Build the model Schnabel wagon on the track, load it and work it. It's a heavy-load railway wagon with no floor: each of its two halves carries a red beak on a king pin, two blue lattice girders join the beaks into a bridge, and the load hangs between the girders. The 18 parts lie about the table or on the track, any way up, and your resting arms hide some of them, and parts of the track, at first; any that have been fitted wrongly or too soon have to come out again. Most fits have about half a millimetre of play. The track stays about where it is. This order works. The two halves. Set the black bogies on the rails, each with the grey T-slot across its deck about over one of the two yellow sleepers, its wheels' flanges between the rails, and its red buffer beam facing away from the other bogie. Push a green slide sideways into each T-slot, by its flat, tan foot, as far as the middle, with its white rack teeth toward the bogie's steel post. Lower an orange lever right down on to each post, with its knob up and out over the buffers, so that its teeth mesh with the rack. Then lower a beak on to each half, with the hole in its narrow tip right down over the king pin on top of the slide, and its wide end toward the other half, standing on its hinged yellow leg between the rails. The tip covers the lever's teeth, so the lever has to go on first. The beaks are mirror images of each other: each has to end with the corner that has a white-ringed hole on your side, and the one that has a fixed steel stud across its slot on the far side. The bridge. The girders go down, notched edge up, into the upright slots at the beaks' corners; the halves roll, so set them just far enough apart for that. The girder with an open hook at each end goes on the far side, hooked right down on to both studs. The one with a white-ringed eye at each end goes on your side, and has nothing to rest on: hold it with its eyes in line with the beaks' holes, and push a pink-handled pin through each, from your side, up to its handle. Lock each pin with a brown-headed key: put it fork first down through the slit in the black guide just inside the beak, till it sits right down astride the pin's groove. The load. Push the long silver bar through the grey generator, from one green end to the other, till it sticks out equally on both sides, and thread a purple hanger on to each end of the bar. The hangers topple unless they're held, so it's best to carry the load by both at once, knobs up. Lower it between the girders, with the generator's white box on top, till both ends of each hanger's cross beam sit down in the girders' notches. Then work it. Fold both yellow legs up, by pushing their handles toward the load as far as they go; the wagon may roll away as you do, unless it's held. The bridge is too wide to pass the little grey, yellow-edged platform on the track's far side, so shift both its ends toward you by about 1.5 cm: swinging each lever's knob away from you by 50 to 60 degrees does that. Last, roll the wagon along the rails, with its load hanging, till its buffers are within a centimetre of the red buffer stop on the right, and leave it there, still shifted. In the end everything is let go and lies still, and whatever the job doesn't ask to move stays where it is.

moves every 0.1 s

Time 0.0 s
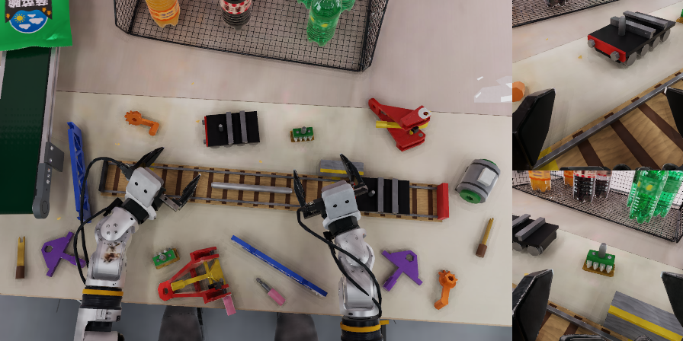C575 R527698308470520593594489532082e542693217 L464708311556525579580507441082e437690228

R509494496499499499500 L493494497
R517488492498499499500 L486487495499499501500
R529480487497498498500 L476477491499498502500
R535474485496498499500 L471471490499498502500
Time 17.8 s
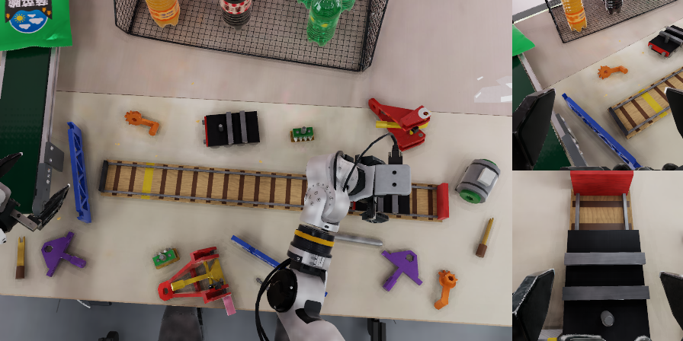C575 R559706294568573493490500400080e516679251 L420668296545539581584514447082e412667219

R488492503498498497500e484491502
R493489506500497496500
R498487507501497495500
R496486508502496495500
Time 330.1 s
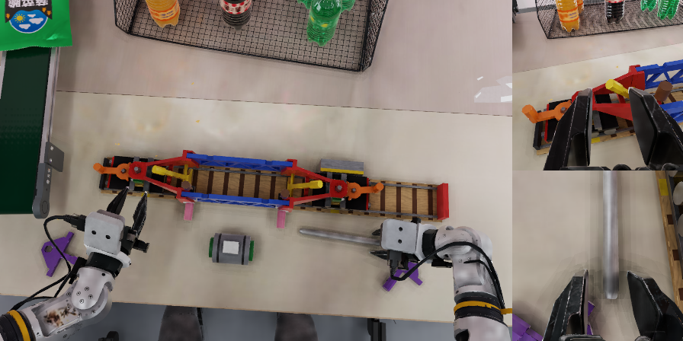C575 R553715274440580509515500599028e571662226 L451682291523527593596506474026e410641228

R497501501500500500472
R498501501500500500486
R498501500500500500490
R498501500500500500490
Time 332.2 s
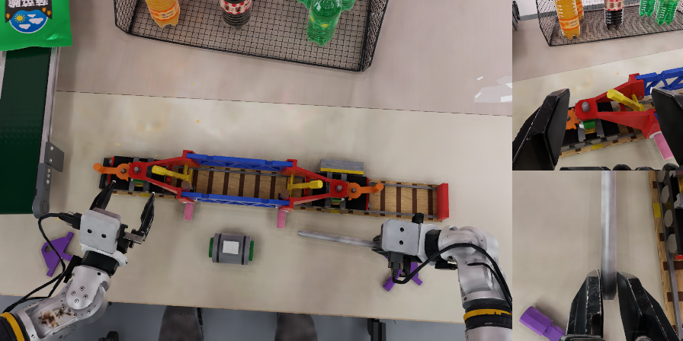C575 R550706272441581508513500599011e573655223 L452676291526525593596508472063e411637226

R460496480500494502490 L522458497505517501509
R459505483500494502490 L531459493508526503500
R464510489500496501490 L538464489510532504500
R474512493 L539478484511535507500
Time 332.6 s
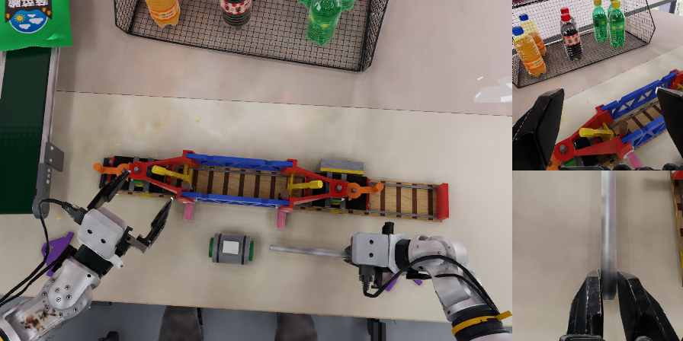C575 R538707267439579505508500600011e574653221 L463662288553518583582515444068e413629222

R481512494 L535487482513535510500
R490507497 L530502477512535513500
R494504498 L527512474512535515500
R498503499 L521529472510533518500
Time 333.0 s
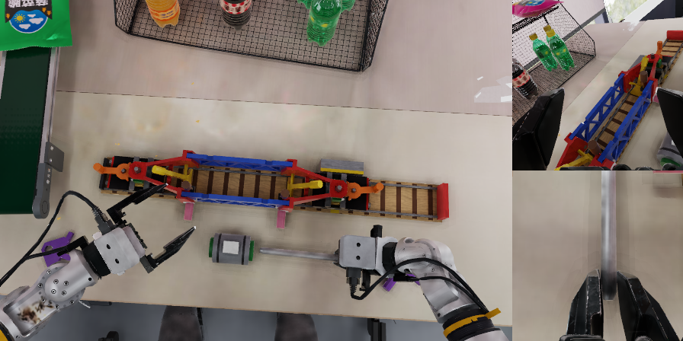C575 R535709267439579505508501600011e573654221 L474663280581517555548533419068e412632224

R498502499 L516542471510532520500
R498502499 L510557474508529522500
R498502499 L507567477506526522500
R499502499 L504567484504519519500
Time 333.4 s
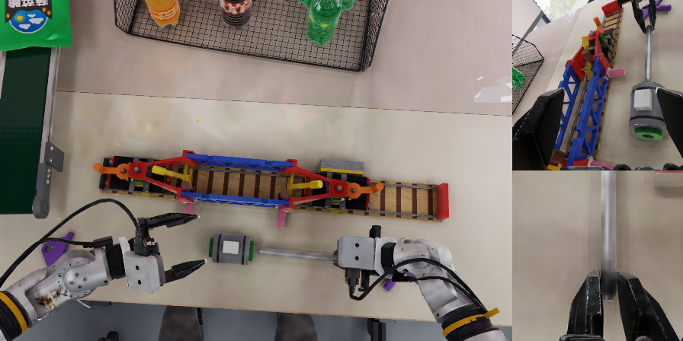C575 R534709267439579504508501600011e573654221 L479682270591532527509548413068e411642230

L502563490503513515500
L502552495501507511500
L503544498501504507500
L503532501500501505500
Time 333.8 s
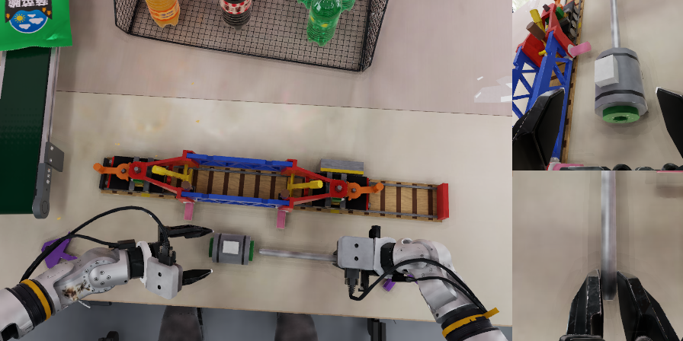C575 R534709266440580504508500600011e573654221 L482699268589542518494550414068e412653235

L501524502500500503500
L500513501
L499506500
L500502500
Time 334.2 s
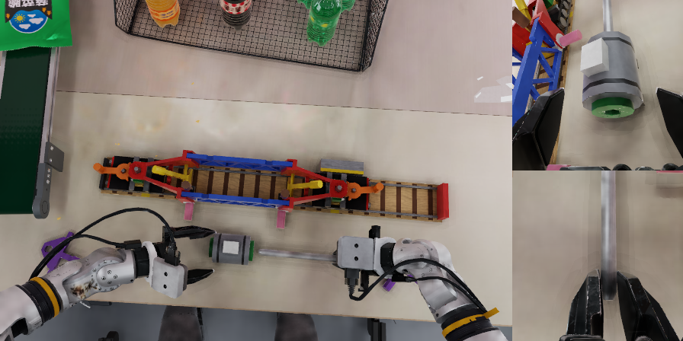C575 R534709266439579504508500600011e573654221 L482703268588544518493550414068e413656236

hold
hold
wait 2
L506505501
L510509502
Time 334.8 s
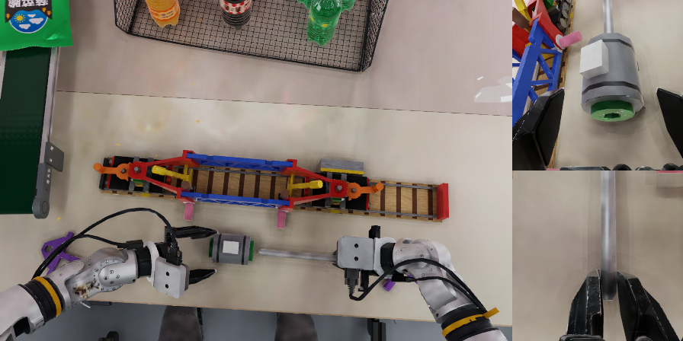C575 R534709266439579504508500600011e573654221 L482704269588543518493550414068e413657236

L511511504
L508509504
L507507504
L506505503
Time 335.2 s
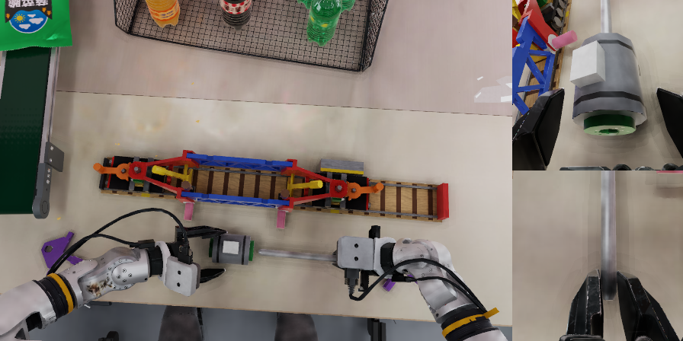C575 R534709266439579504508500600011e573654221 L487707269588543518494549413068e415661238

L506504503
L504502503
L505502503
L506502503
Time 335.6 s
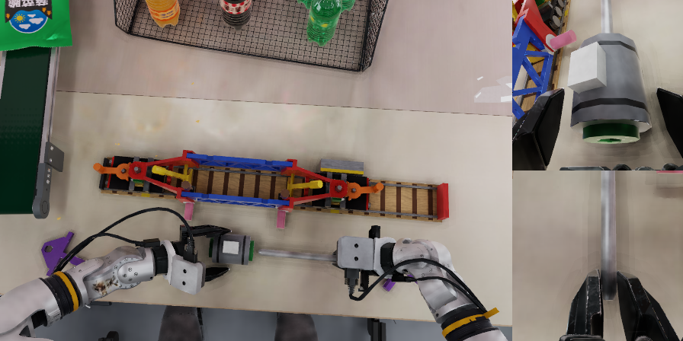C575 R534709266439579504508500600011e573654221 L488708270588543518494549413068e416663239

L506502502
L503501502
L501500502
L500499502501500500460
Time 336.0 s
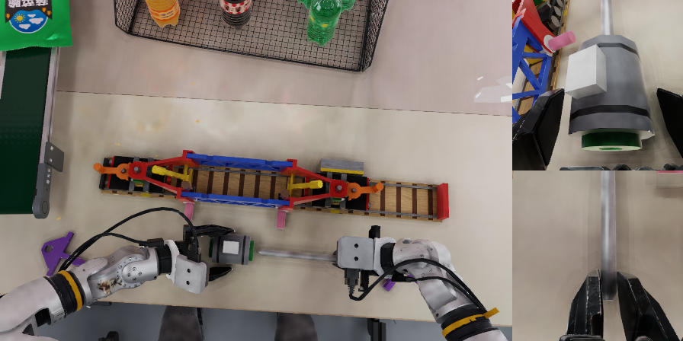C575 R534709266439579504508500600011e573654221 L489709270588544518494549413061e416663240

L500499501501500499460
L501499501501500499460
L501499500501500500460
L500500500500500500460
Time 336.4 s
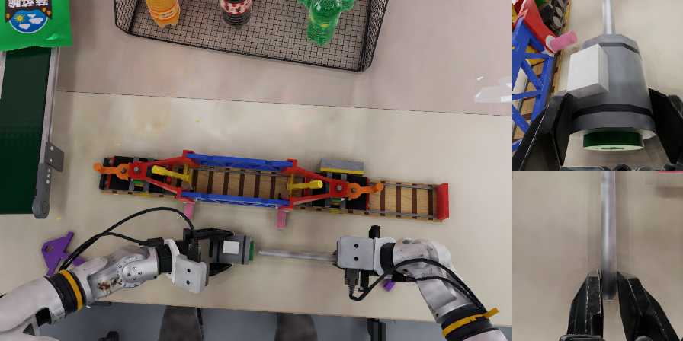C575 R534709266439579504508500600011e573654221 L489709270588543519494550414053e417664240

L500500500500500500460
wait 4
R499500501
R498500502
R499500502
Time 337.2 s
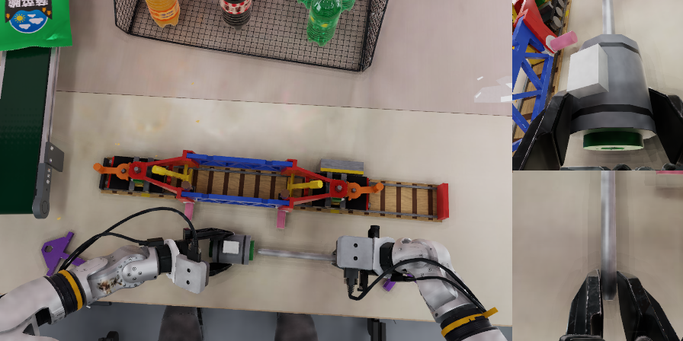C575 R534709267439579504508500600011e573655221 L489709270588543519494550414053e417664240

hold
hold
hold
R498499501501499500490
R496499501
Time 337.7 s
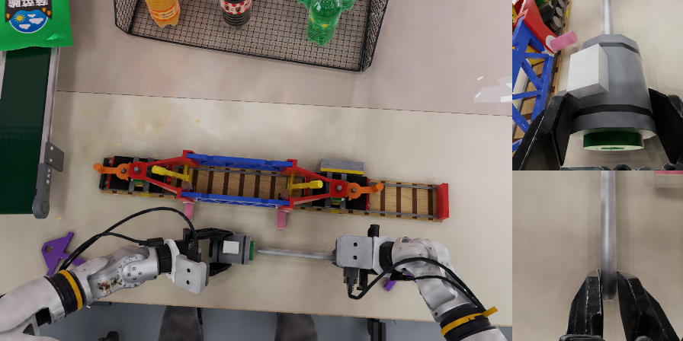C575 R534709267439579505508500600011e573655222 L489709270588543519494550414053e417664240

R495500501
R494500500
R494500500
R494499500
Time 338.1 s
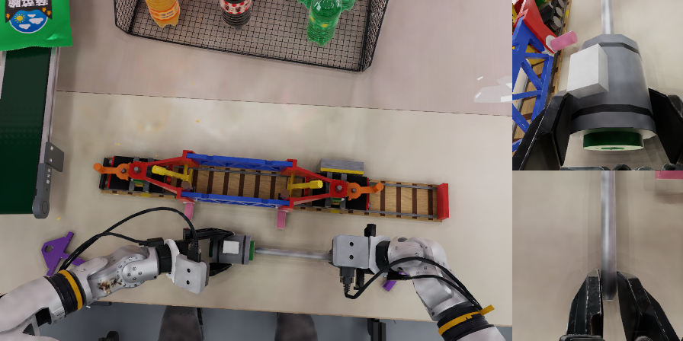C575 R532709267439579504507500600011e573655222 L489709270588543519494550414053e417664240

R493499500
R494499500
R494499500
R494499500
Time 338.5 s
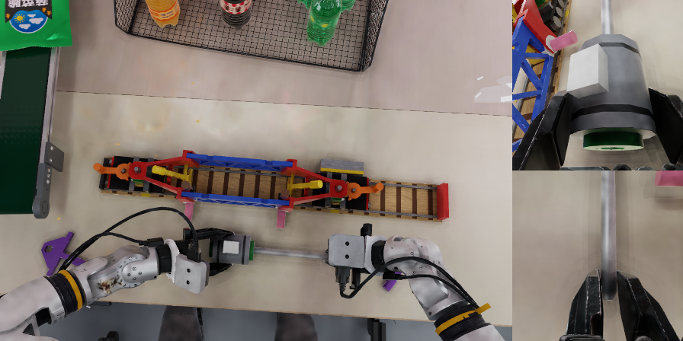C575 R531709267439579504507500600011e573656223 L489709270588543519494550414053e417664240

R492499500
R491500500
R491500500
R492500500
